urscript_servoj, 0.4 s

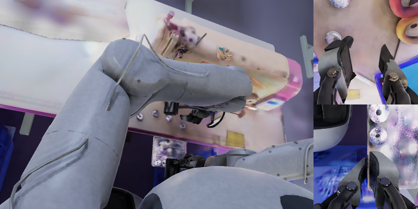R joints -168 51 120 -130 -37 15 31, 191 -113 -10, 7 32 -94, 99 5 10, 2. L joints 10 -102 9 -60 -157 14 69, 376 -133 34, 7 -6 -100, 100 0 7, 31. Camera 81 235 717, 38 -32 -87, 8 -92 37
servoj([-2.9382, 0.8940, 2.0986, -2.2608, -0.6523, 0.2687, 0.5411]) # right
rq_move(251) # right
servoj([0.1830, -1.7769, 0.1570, -1.0456, -2.7370, 0.2469, 1.2078]) # left
rq_move(189) # left

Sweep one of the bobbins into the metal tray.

servoj([-2.8829, 0.9621, 2.0437, -2.2544, -0.5947, 0.2963, 0.4837]) # right
rq_move(255) # right
servoj([0.2177, -1.7706, 0.1386, -1.0355, -2.6945, 0.2576, 1.2121]) # left
rq_move(190) # left
